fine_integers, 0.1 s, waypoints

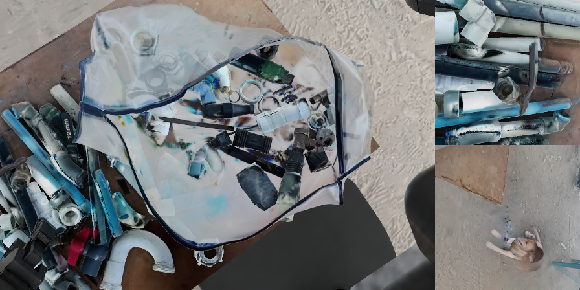R 366 -326 241, 78 24 -58, 28 -96 -2, 105. L 348 436 106, 49 -16 -86, 12 -96 25, 46. Camera 164 182 970, 17 -11 -98, -54 -84 0
36575,-32571,24106,-26413,-3626,-13564,10520,34822,43615,10636,28215,2704,7158,4603

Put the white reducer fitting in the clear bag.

36575,-32571,24106,-26413,-3626,-13564,10520,34524,46834,10691,28208,2829,7144,4436
